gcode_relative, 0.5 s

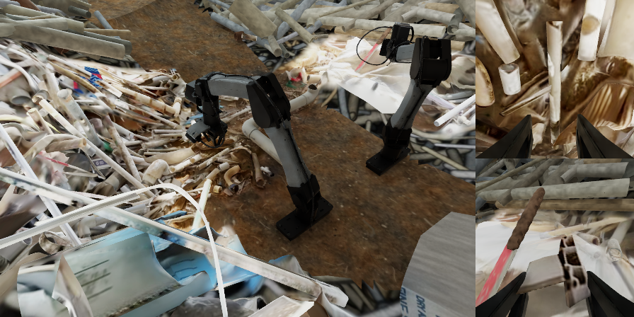R 297 -581 260, 48 -83 -27, -86 -50 2, 53. L 413 299 94, 0 -1 -100, 99 10 0, 41. Camera -353 774 859, 57 -44 -69, -61 -79 0

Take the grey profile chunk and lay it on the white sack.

T1 G91 G1 X1.8 Y-1.6 Z-16.8 A-0.2 B0.0 C0.1 S12.5
T2 G91 G1 X0.0 Y0.0 Z0.0 A0.0 B0.0 C0.0 S40.0
